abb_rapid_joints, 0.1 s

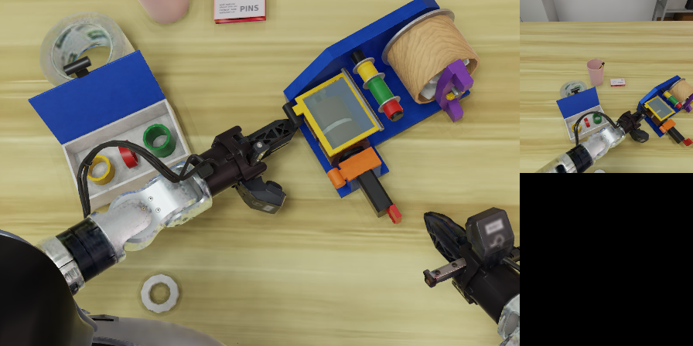R joints 18 -31 -29 8 25 16 70, 203 -262 71, 74 55 -39, -45 83 33, 0. L joints -31 7 -52 32 77 -1 2, 320 -103 49, 61 -73 -30, 3 -36 93, 0. Camera 1 -204 877, 30 15 -94, 6 -99 -14
T_ROB_R: MoveAbsJ [17.7,-31.0,-29.1,8.0,24.6,16.3,69.9], vmax, fine, tool0;
T_ROB_R: g_MoveTo 0.0;
T_ROB_L: MoveAbsJ [-31.4,7.2,-52.1,32.0,76.7,-1.2,2.5], vmax, fine, tool0;
T_ROB_L: g_MoveTo 0.0;

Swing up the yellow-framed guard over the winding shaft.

T_ROB_L: MoveAbsJ [-31.4,8.7,-51.3,27.5,75.7,-1.7,-0.2], vmax, fine, tool0;
